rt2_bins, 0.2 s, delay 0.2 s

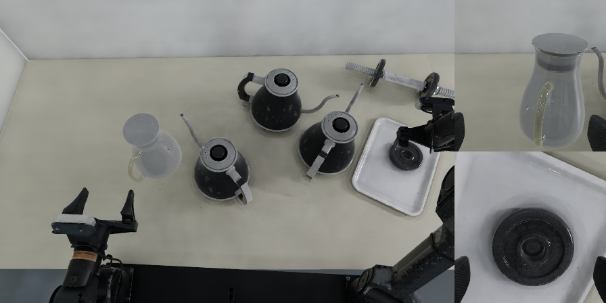R 375 -485 78, 12 -1 -99, -8 -100 0, 100. L 182 299 191, 97 -1 -24, -2 -100 -3, 100. Camera 4 -2 869, 40 4 -92, 3 -100 -3

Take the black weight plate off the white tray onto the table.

0 129 128 124 128 128 128 0 128 128 128 128 128 128 0
